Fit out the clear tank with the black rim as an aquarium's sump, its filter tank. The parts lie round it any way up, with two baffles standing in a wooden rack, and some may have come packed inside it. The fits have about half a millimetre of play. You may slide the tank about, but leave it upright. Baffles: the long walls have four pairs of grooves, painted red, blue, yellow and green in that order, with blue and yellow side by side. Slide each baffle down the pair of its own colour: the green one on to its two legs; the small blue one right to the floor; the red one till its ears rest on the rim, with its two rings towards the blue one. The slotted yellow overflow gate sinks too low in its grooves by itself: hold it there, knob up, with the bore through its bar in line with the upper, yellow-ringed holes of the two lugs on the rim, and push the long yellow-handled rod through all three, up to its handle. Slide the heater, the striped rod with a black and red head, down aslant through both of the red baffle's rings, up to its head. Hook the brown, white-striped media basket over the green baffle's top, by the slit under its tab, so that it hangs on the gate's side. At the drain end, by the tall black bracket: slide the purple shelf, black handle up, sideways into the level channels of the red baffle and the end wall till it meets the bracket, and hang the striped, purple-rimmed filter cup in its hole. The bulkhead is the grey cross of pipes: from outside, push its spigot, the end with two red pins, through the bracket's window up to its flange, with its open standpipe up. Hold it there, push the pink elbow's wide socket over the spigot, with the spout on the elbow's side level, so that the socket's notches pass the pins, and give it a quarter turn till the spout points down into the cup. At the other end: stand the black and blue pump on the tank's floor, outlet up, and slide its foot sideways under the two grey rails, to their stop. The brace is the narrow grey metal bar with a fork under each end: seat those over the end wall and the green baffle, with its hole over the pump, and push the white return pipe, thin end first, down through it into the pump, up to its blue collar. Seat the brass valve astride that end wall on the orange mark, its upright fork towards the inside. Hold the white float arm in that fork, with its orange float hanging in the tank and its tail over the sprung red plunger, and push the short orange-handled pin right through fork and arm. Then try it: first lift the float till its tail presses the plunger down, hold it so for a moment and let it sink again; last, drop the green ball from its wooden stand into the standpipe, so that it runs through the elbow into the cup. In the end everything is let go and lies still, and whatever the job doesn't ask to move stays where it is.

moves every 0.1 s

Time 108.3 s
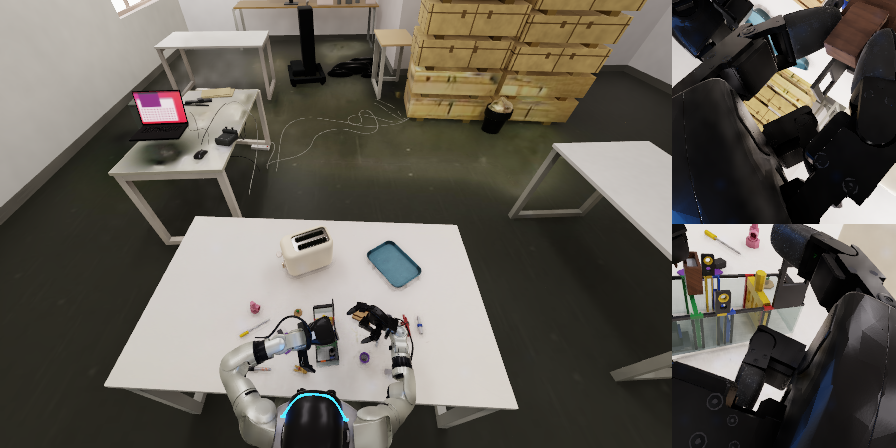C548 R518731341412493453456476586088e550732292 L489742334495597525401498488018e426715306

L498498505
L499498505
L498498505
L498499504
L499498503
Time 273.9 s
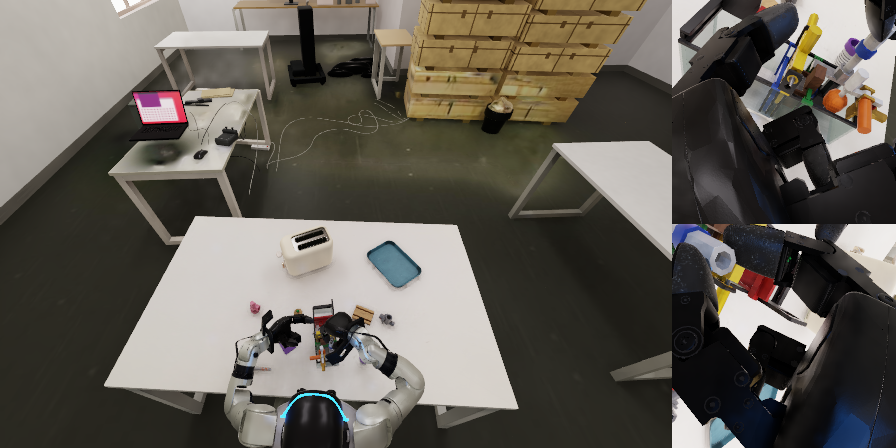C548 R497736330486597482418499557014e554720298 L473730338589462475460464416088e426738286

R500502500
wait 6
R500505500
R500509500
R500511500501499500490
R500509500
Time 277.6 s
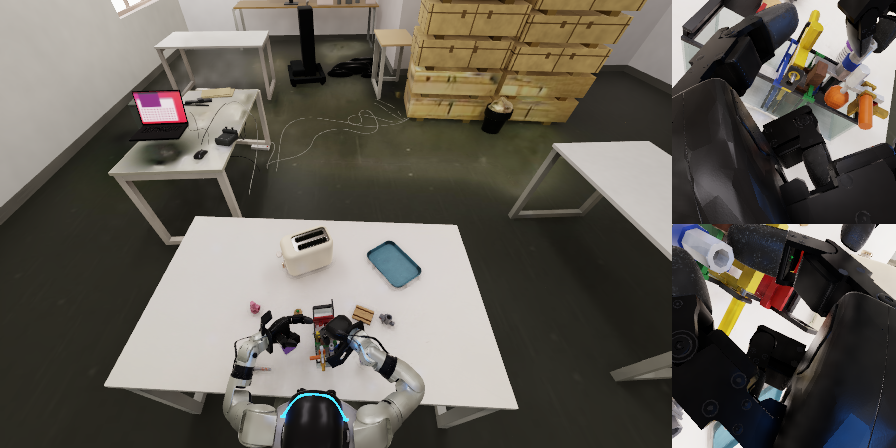C548 R497741330486598483418498557021e554722296 L471731338591466474462463415088e425737285

R501467500 L465521486512498526490
R500463498 L458525483515499530491
R500469498 L452528481517499535483
R500476498 L450527482519499536487
R500488499 L449527482520499537481
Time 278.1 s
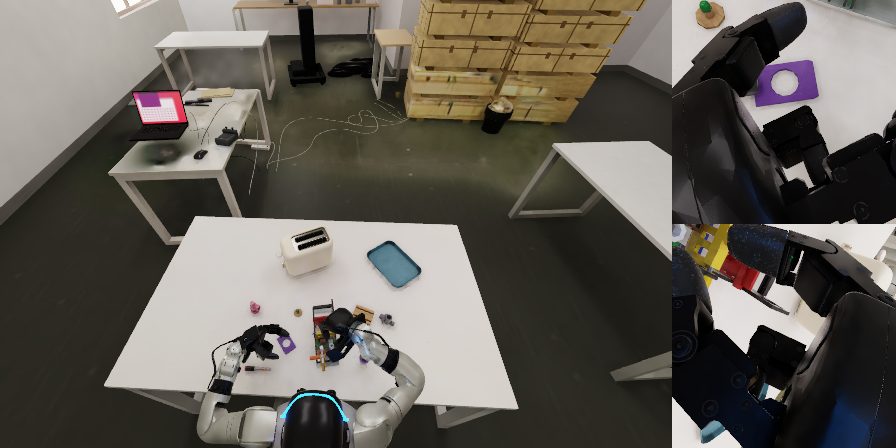C548 R498728330486598483417498556022e554716300 L451744329595517474481468407071e415729272

R500494500 L448526483520499537486
L450525484518499536482
L451522486519499535487
L454521488517498533484
L457519489516498531489
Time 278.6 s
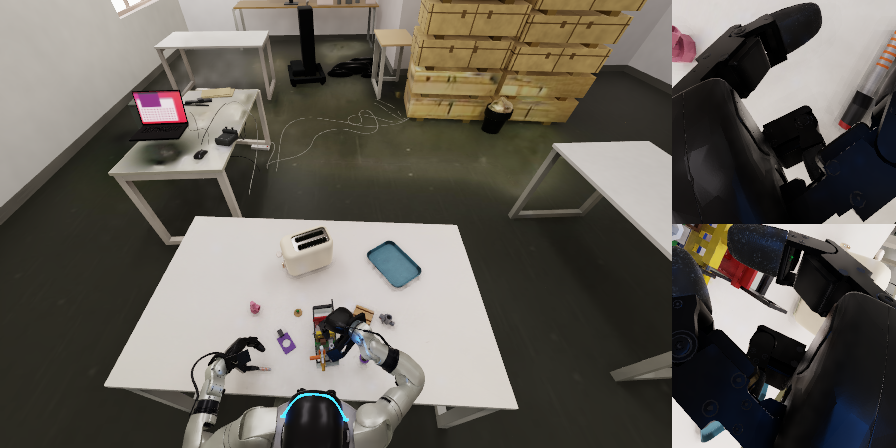C548 R498727330486597483418498557022e554716300 L432756321575565485493485401049e413724259

L461517490513498527487
L464516490512499524491
L470514491509498520491
L475512492507498517494
L484507495504498510500
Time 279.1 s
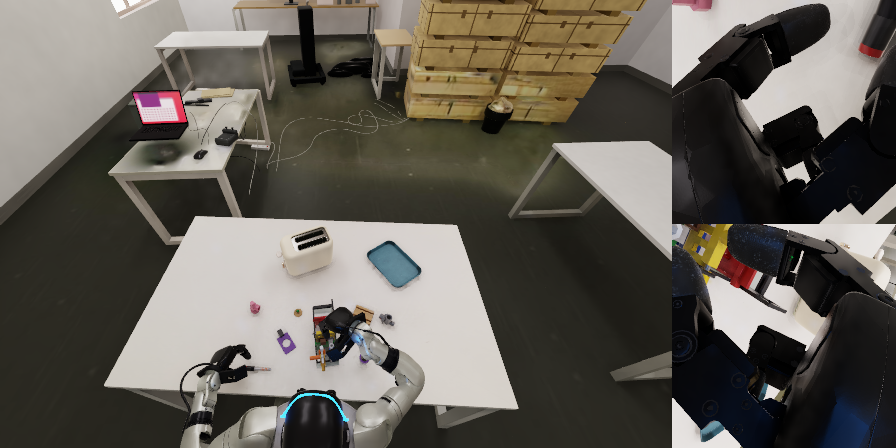C548 R498727330486597483418498557022e554716300 L420762318553585497496499400037e414723254

L490503496502499505500
L493501497
L494501497
L495501497
L495501497
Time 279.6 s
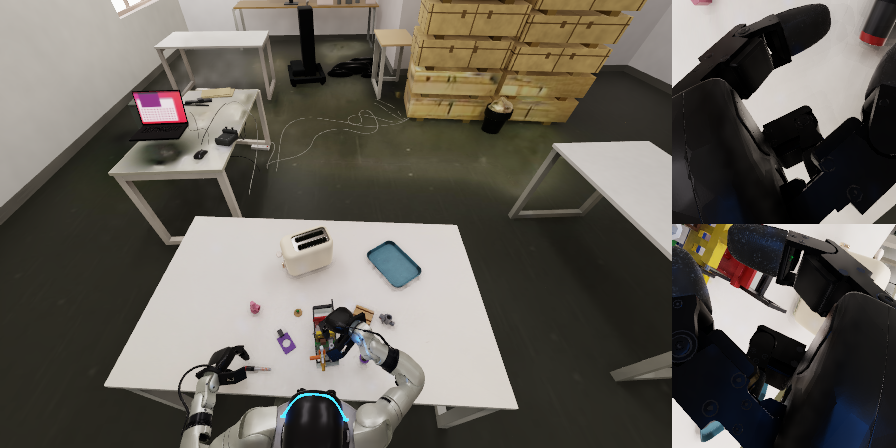C548 R498727330486597483418498557022e554716300 L419762318551586498496500400037e414723253

L496501498
L498500499
hold
hold
hold
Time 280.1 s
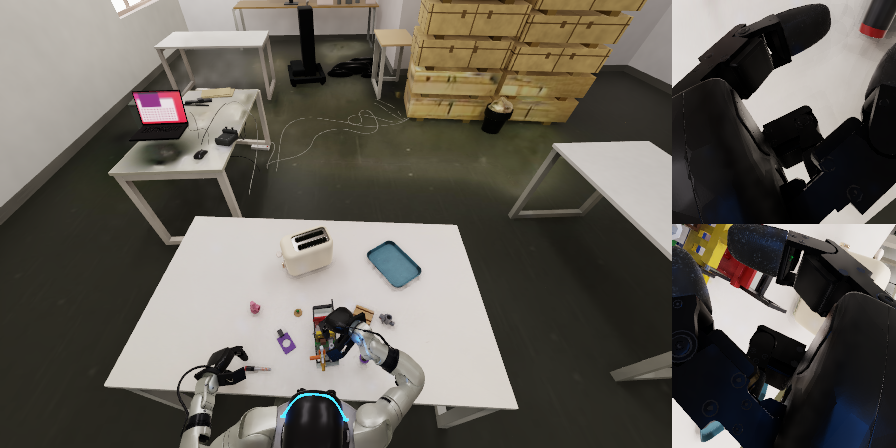C548 R498727330486597483418498557022e554716300 L418762317550587498497500400037e414723253

hold
L502506500500499500494
L503510501500499500494
L504512500499499500495
L502509500
L502508500
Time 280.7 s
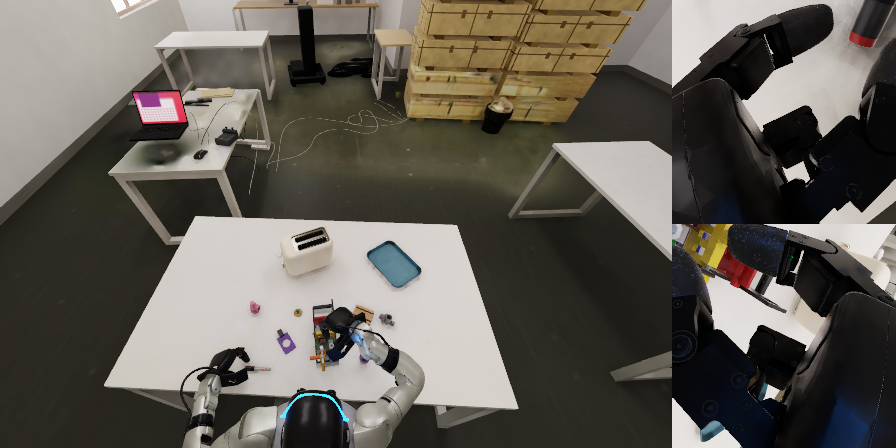C548 R498727330486597483418498557022e554716300 L419765317550587499498500400032e415725253

L502508500
L503509500
L503507500
L503506500
L502505500
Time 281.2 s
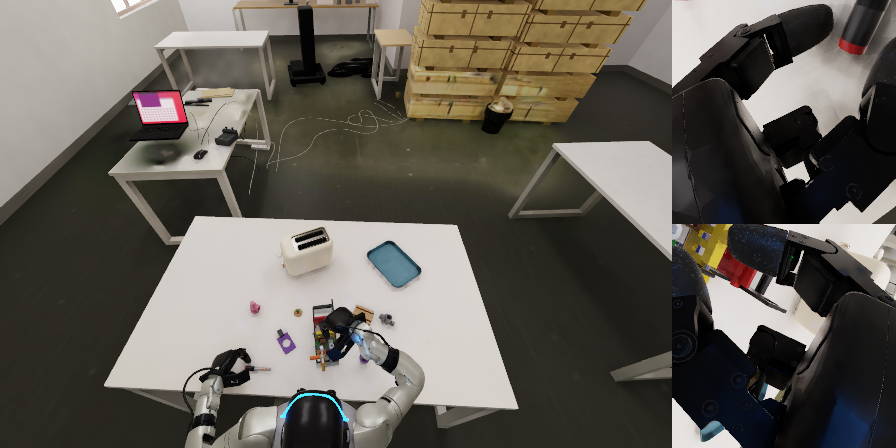C548 R498727330486597483418498557022e554716300 L420768317550587499499500400032e415726253

L502504500
L501503500
L501503500500500500470
L501503499499500500470
L502502500500500500481
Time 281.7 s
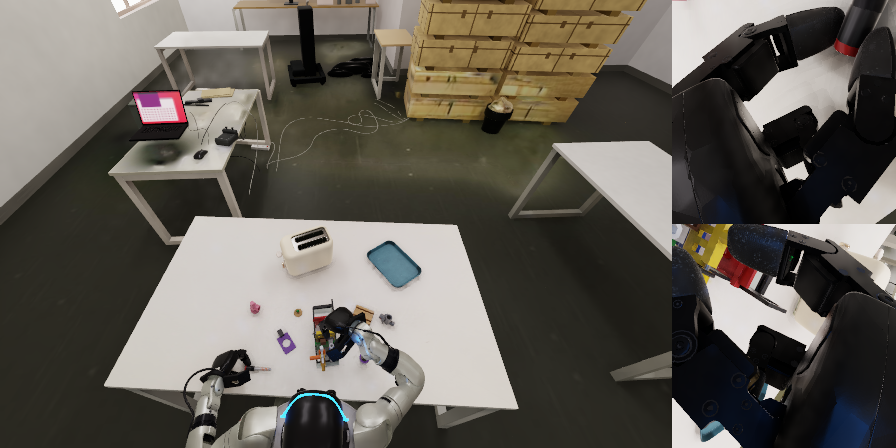C548 R498727330486597483418498557022e554716300 L420769317550587500499500400014e415726254

L501501500500501500490
L501501500500501500490
L501500500500501500490
L500500499
hold
R496500505497502501511 L501494500
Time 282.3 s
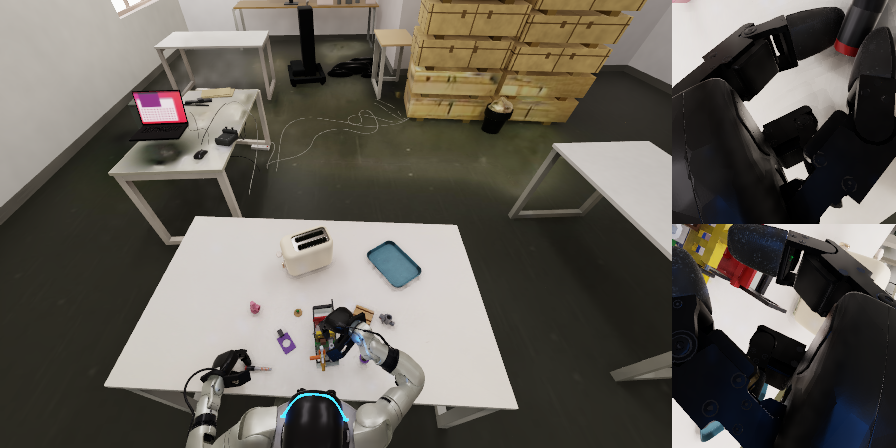C548 R497727330485597483418498557022e553716301 L420769317550587499498500400014e415726254

R492499510493504503511 L501489500
R488499517488506505523 L505482505505502503490
R486500521484508506521 L510478511511504505490
R483499526480510507533 L519474516518507509490
R480499528478511507528 L524471519522509512490
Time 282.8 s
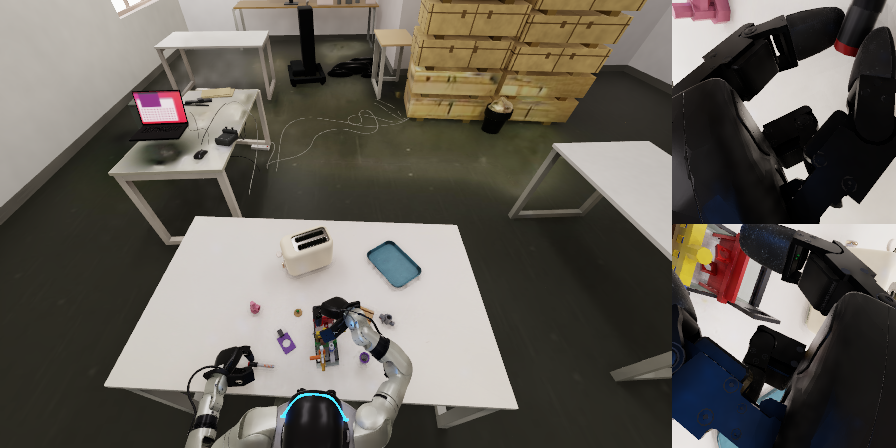C548 R490725339474591467424501565045e545715307 L425762320544590507492512401014e415725252

R482499527479512507533 L531465524528512515490
R484500525482510506526 L535461527532514517490
R488500521485509505527 L540458529535516519490
R490500518487507504521 L543457528535517520490
R492499513490505504520 L544457528535517520490
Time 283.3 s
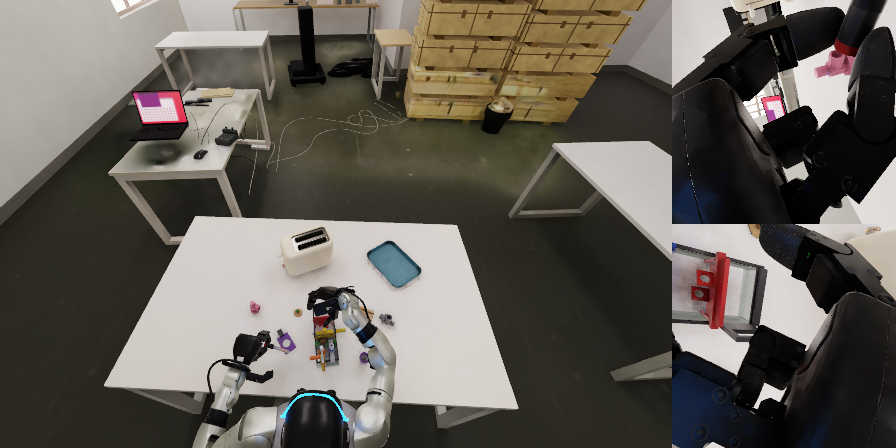C548 R484725349460578452434512574074e535713313 L441745332526586543462551422014e416729256

R493498510492504503515 L544458527535517520490
R495498507495502502513 L540463525533516518490
R496498505497501502510 L537469522529514517490
R497498503497501502510 L532479519525512514490
R495497502498500502508 L529486517522511513490
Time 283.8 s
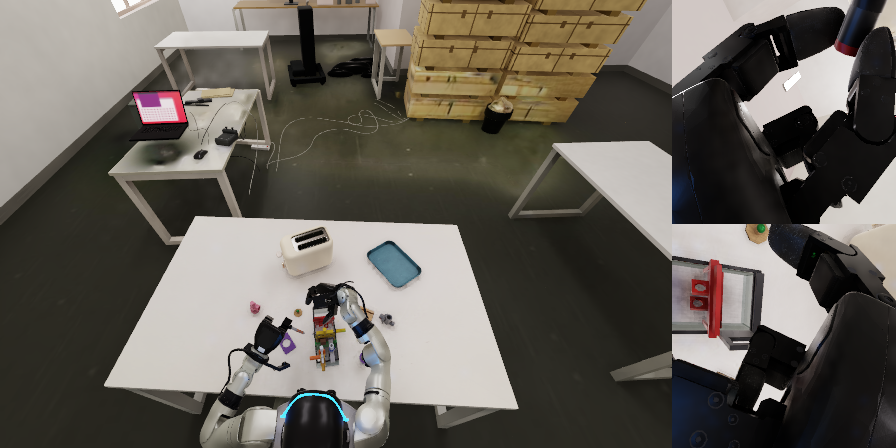C548 R482725352455573448437516576085e531711314 L457730343520564574434565462014e418734270

R496497501499499501507 L526495516520510512490
R498497500500499500506 L525500515519510511490
R498497499500499500505 L522505514517509510490
R498497498501498500505 L521507513516508509490
R498498498 L519509510513506507490
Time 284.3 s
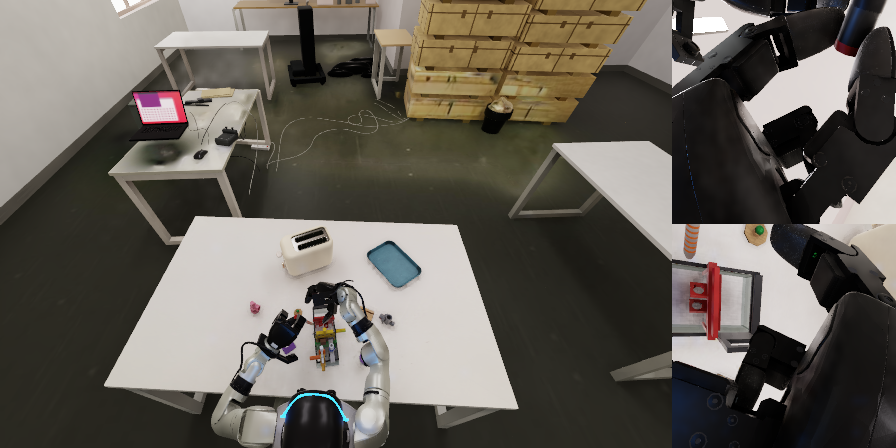C548 R482725353455572447437516576088e530711314 L467731349522546586421560489014e421736278

R498498498 L518510508511505505490
R498498499 L515511506507503503490
L514510504504502502490
L509505502
L506499501
